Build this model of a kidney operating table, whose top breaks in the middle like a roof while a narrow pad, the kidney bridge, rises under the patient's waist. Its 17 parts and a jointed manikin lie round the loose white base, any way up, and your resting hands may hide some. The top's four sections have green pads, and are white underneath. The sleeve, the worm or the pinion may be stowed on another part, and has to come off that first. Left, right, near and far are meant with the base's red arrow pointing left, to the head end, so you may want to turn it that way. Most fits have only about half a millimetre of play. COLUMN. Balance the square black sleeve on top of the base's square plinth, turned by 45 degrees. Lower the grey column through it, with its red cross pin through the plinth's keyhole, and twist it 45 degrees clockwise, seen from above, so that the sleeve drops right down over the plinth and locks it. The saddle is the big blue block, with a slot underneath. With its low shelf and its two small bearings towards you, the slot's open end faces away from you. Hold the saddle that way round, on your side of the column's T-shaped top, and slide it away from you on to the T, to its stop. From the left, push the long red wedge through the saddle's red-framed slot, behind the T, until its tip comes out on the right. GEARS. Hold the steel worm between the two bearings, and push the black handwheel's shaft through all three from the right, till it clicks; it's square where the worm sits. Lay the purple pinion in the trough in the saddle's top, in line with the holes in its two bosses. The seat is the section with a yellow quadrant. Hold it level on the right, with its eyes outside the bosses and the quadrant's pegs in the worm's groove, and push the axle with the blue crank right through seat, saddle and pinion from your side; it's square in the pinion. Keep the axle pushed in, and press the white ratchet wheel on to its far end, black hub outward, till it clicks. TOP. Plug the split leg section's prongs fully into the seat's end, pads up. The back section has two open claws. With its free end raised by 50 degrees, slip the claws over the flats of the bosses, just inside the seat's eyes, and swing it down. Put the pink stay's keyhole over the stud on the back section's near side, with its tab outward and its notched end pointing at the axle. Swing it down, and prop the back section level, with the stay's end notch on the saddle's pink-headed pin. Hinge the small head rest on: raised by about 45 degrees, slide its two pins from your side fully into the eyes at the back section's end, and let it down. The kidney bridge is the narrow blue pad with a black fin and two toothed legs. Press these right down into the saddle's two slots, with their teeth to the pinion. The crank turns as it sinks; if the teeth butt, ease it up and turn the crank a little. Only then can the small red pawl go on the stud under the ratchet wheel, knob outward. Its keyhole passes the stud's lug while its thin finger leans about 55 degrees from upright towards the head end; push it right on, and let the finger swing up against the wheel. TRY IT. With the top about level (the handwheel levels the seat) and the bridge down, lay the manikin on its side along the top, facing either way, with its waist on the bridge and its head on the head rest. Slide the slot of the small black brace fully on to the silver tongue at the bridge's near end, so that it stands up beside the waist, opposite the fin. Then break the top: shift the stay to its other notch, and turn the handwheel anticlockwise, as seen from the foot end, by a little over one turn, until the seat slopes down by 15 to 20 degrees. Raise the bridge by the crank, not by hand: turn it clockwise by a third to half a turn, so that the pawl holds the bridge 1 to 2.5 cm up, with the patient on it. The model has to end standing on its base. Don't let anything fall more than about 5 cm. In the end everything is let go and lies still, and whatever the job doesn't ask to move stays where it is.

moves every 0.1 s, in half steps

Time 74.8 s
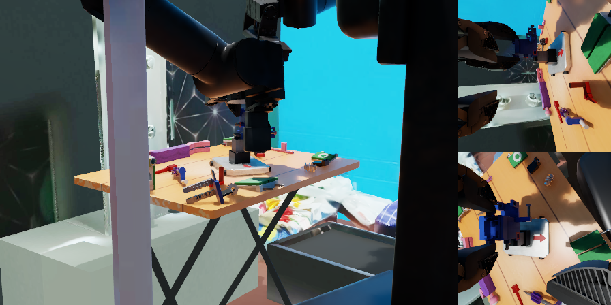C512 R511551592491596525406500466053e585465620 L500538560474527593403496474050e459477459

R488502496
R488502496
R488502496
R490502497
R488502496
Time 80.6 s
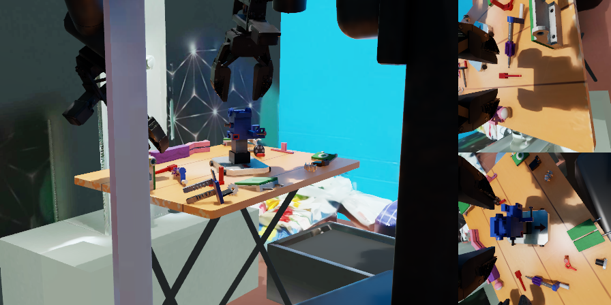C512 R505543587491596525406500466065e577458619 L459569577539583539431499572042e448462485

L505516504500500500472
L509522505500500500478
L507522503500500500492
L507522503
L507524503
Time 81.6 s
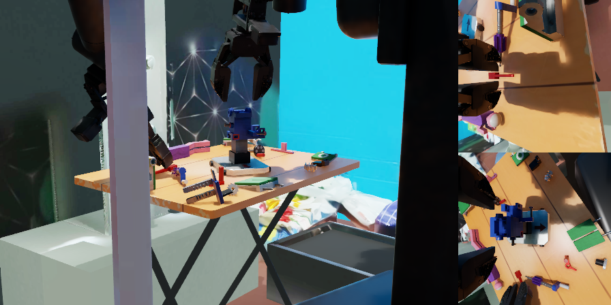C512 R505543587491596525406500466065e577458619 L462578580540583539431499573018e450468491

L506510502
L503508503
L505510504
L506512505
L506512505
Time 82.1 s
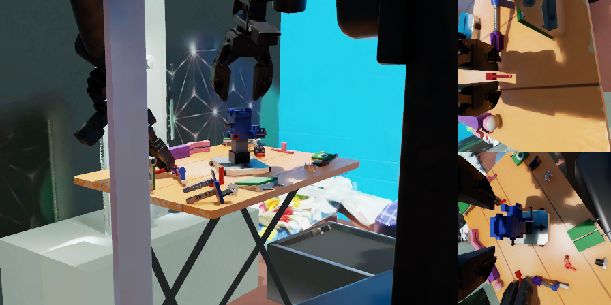C512 R505543587491596525406500466065e577458619 L463580581540583538431499573018e451469492

L503508503500498500482
L502504501501498498482
L503502500501498498488
hold
hold
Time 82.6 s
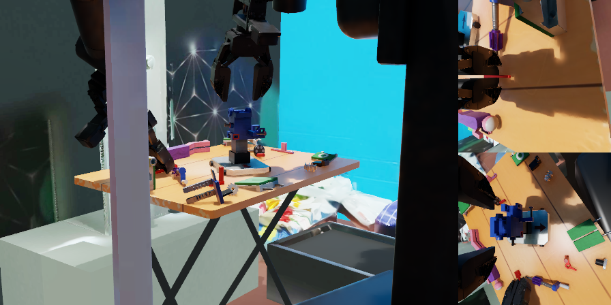C512 R505543587491596525406500466065e578458619 L464581581540583539431499572005e451470493

hold
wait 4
R502492507488502511470
R503486513475502521470
R506482518471504523474
R504480514470504525487
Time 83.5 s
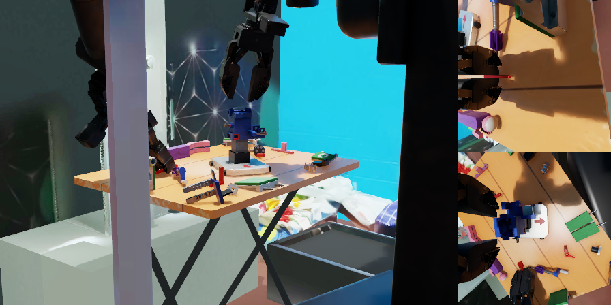C512 R506541589480597512406485468039e590459624 L464581581540583540431499572005e451470493

R504478514470504525500 L500474500
R505478517470504525500 L500446500
R505480517470504525500 L506426515512506502496
R505480519471504523500 L516424525522512502496
R505482519473504524500 L525430530530516501496
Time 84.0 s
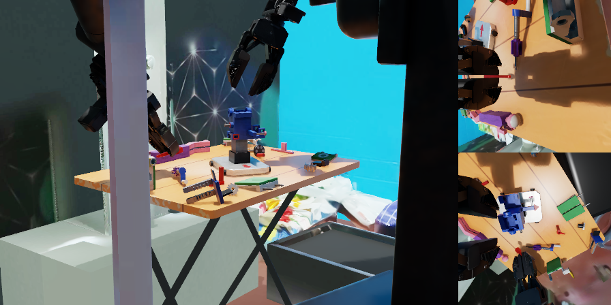C512 R507535593457589485413454480036e615459626 L467569582542580544435493575005e449464487

R504482524473506524500 L529430534533518501496
R506492515483504512500 L518456522522510502496
R503490518484504513500 L521456522522510502496
R502482514475502521500 L527442527530516501496
R505494522484504513500 L519456521521512499496
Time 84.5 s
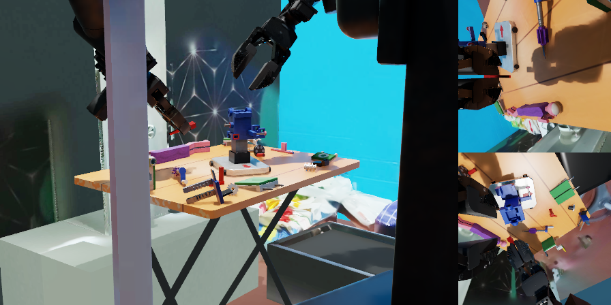C512 R507531595443577470422439492036e626459625 L474557587547570554443476579005e448463482

R505494519484504513500 L518458519520510501496
R503482513475504521500 L527444527529514503496
R505494522483504512500 L521456522522512502496
R505494519484504513500 L521458519522512502496
R503482515475504521500 L528446525530516501496
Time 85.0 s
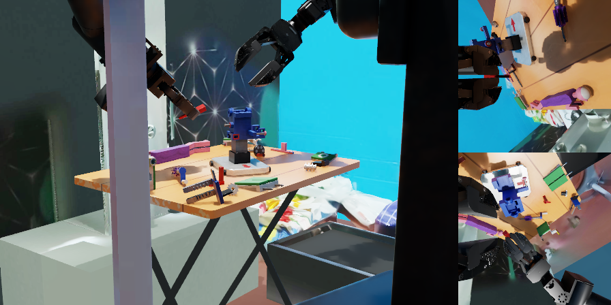C512 R508527598431560459432427506036e631460623 L480546592553558562453460578005e448463481

R508494519483504512500 L521456519521510499495
R505496522483504512500 L518460519520510501495
R502484517475502521500 L528444525529516503495
R505496519484504513500 L521456522522512502495
R505496519484504513500e499526492 L522456520523512500495
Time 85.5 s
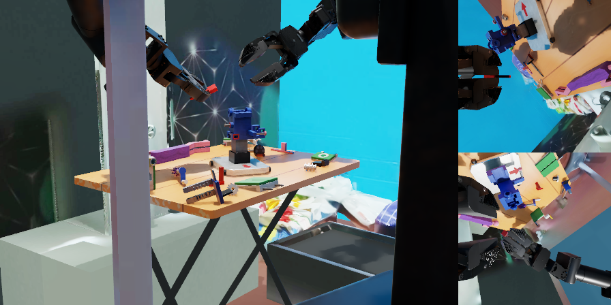C512 R509524602423542452443420520036e631463622 L486536596560545566461445574005e449464483

R503482515475504521500e490534490 L530446524530516501495
R503496518483504512500 L522458520520510501495
R503496518484504510500 L521458519520510501495
R502484517481502518500 L525452520524514502495
R505494517483504515500 L522456520522512502495
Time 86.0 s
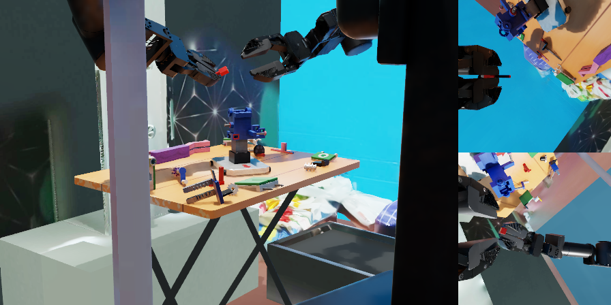C512 R510520604418522447455418535036e628469620 L492526600566533567468432566005e449466486

R505498517487504510500 L516464518517508501495
R503494513487502510500 L516466515517508501495
R501494511487502510500 L517468514516510500495
R501496511491502508500 L511474512513508500495
R502498510492502507500 L508478509510504500495
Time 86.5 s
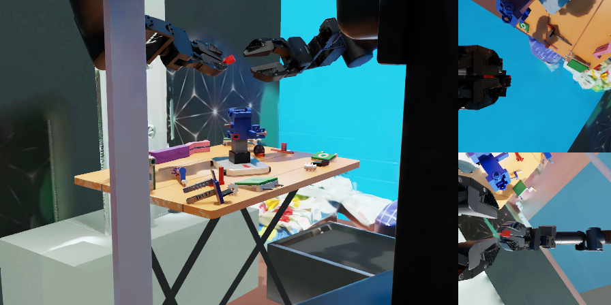C512 R510519607416509447463419545036e624474619 L496520603571525566472424559005e450467491

R501498508493502505500 L507480508509504502495
R501502506 L506486505507504501495
R501496508493502505500 L502490504
R502490510488502511500 L500494503
R503492513486502512500 L500494503
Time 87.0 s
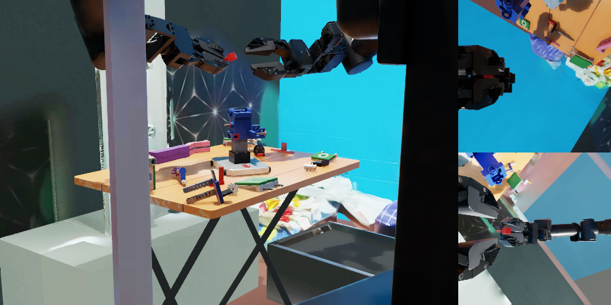C512 R511517608415499447469420552036e620477618 L497518603572523566473422556005e450467492

R502496514486502512500 L500494503e497486507
R500498513492504507500 L500494503e495484509
R502504507 L499494502
R502500504 L499494502
L500492503
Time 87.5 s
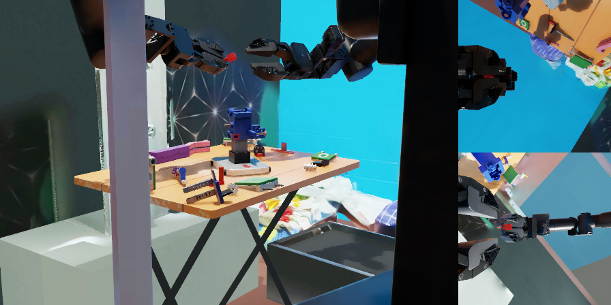C512 R511517610414493449473422556036e616481617 L497518603572523566474422556005e450466493

L500492503
L500492503
L500494503
L500494503
L500494503
L500494503
L500494503
L499494502
L500496500
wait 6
R487496487500502500491
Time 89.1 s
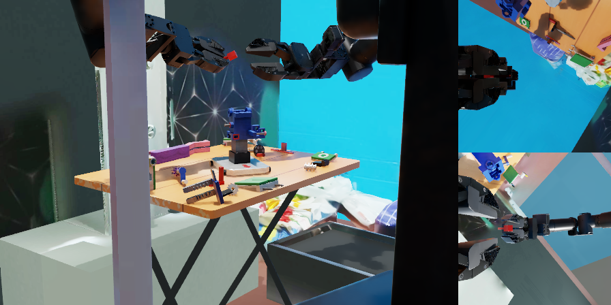C512 R511517610414493449473421556035e616480617 L497517604572522565474421556005e450465493

R474492474500504497491
R482490475498500499493
R484490475500500500500
R481494479
R483492479
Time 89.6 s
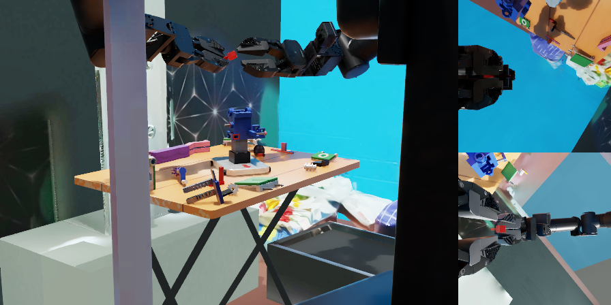C512 R506515605413494451473422556028e620479617 L497517604572522566474421556005e450465493

R486494486
R485496490
R485496490
R491496495
R491498495
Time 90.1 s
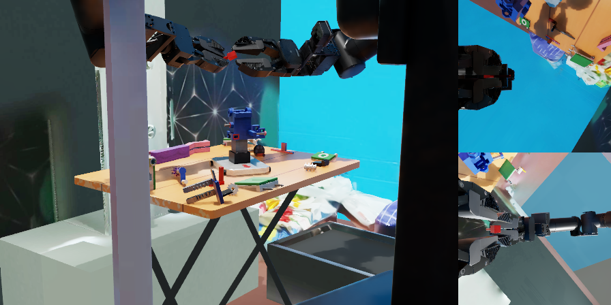C512 R502515603413494451474422556028e619480617 L497517604572522566474421556005e450465493

R489498494
R488496493
R489496494
R494498495500500500472
R497498497500500500472
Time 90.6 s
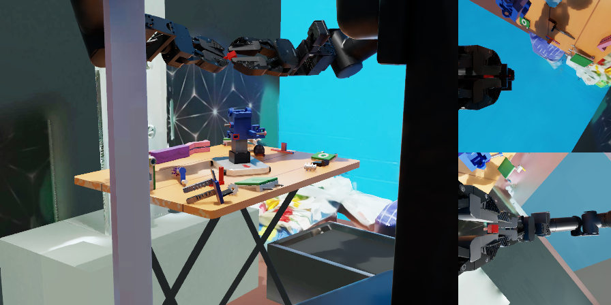C512 R500514601413494451474422556017e618480617 L497517604572522565474421556005e450465493

R498498499500500500480
R500500500500500500487
R501500498500500500487
R500500500500500500487
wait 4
L499500502500500500514
L499500502500500500509
L500500500500500500507
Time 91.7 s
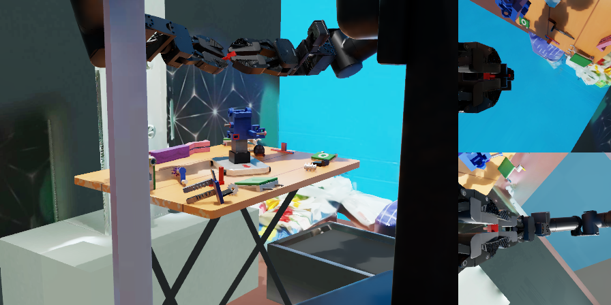C512 R500514601413494451474422556014e618480617 L497517604572522566474421556012e450465493

hold
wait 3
L481494482
L460488463
L449488459498496499507
L454492461497494497507
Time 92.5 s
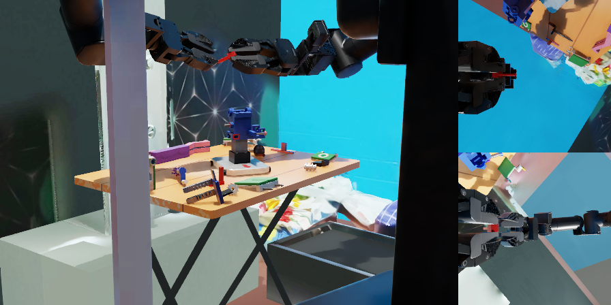C512 R500514601413494451474422556014e618480617 L490515598571522567472422556016e449464488

L476500473496484489505
L491506485497474482500
L503516487495472478500
L502518488493470477500
L503516490493470477500
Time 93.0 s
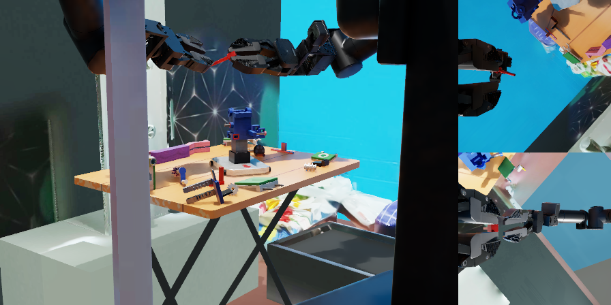C512 R500514601413494451474422556014e618480617 L487515595556513581447430548019e449464476

L504516488493470477500
L503518487490472477500
L503520487489472476500
L502518488487472474500
L504520488486472476500
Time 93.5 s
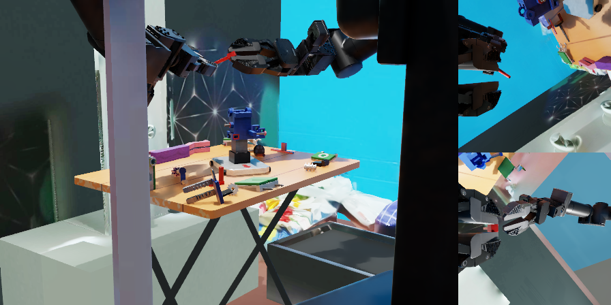C512 R500514601413494451474422556014e618480617 L486518594535511593423447535019e450464468

L503520490486472476500
L504520488486474476500
L503520487485476477500
L502522488483474476500
L503520490483474476500
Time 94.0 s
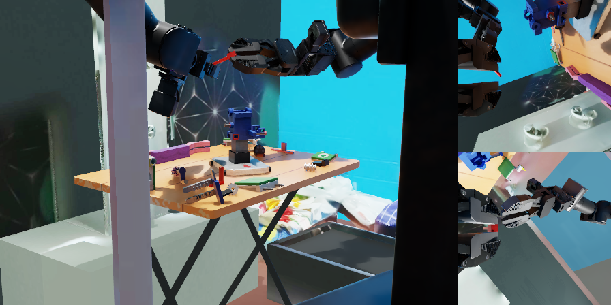C512 R500514601413494451474422556014e618480617 L485522592514518597407468520019e451464464

L506520489483476476500
L503520490483476476500
L503520490483476476500
L503520490483476476500
L505518491484476475500
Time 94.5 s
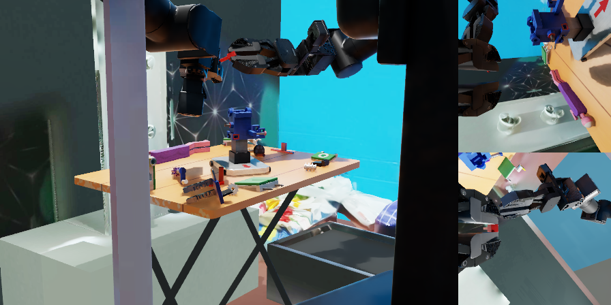C512 R500514601413494451474422556014e618480617 L485528590497531595400491500019e452465463

L503516493484476475500e504514501
L503516493483476476500
L503516493483476476500
L507516495484476475500
L505516494485476477500
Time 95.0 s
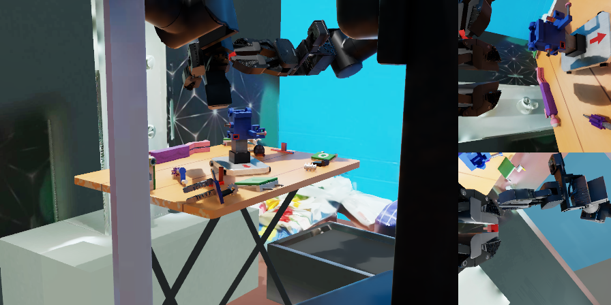C512 R500514601413494451474422556014e618480617 L484532588485545588403509479019e452467465

L505516494485476477500
L505516494484476475500
L504514495484476475500
L501514496485476477500
L503514497485474477500
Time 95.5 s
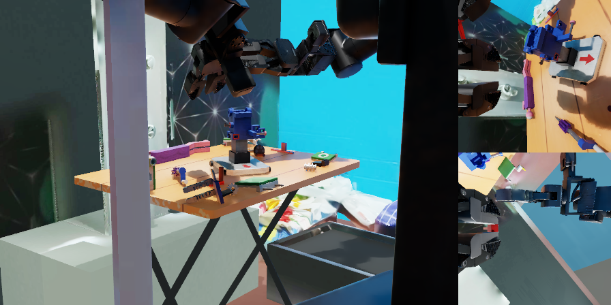C512 R500514601413494451474422556014e618480617 L484537585477563574415524453019e452470470

L504514495484474475500
L507514495484476475500
L502514494486476476500
L501516496486476476500
L499518494483474476500
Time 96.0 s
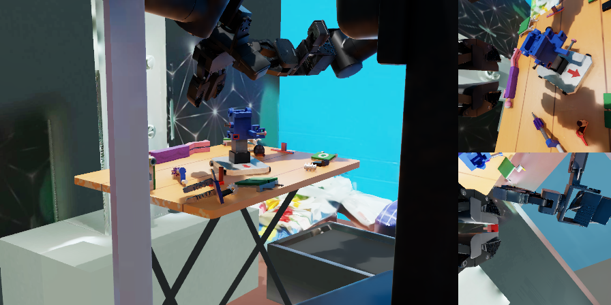C512 R500514601413494451474422556014e618480617 L485541583478577560432532434019e453473475

L499516494483474476500e509520518
L501516496486476476500e509520515
L499518494486474476500
L499518494483474476500
L501516496484476475500
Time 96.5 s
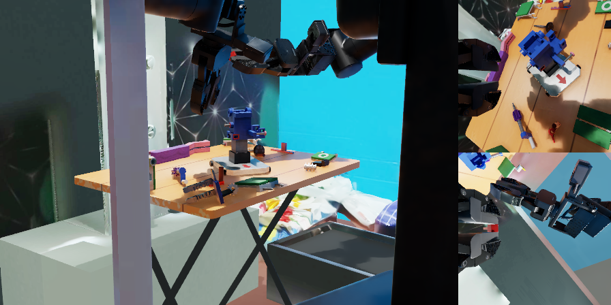C512 R500514601413494451474422556014e618480617 L485546581485590542459533415019e454477480

L498516496486478473500
L498520493486478473500
L498520493486478473500
L499520494484478472500
R509516476508512499490 L498518496487480472500
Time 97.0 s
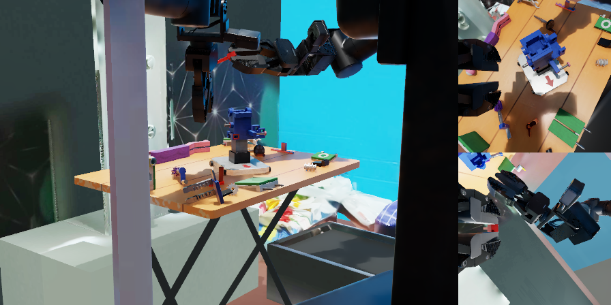C512 R500515601412495453475421555014e620480616 L485551578502596527483527405019e455478481

R516530451516522500490 L498518496490482471500
R520520447510514500490 L498514496492488481500
R515514446510514500490 L495516496492488481500
R516526451516522500490 L501520496493488474500
R516520449508516499490 L498516496495490481500
